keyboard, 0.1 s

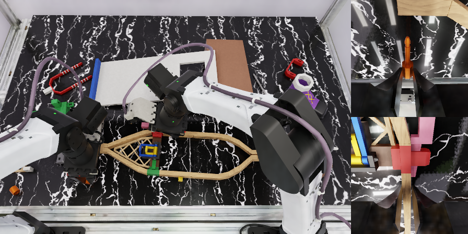R 6 706 303, -26 97 1, 5 0 100, 13. L -224 695 165, -2 100 -2, 100 1 -5, 15. Camera 724, 1 89 45, 100 -1 0

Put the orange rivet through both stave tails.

R> x13 L> d1 x15
